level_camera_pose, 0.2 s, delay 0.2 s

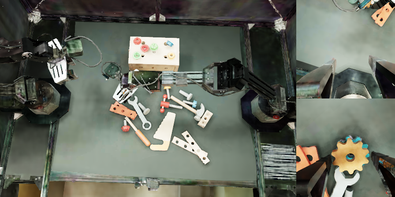R -86 1024 373, -19 97 14, 60 0 80, 59. L -261 834 389, 37 92 12, 29 1 -96, 49. Camera 1050, 1 95 32, 100 -1 0
R479756343481597514560500580059 L435708347537592512529501404049

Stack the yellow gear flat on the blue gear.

R486740343480597514557500582061 L435708347537592512529500404049
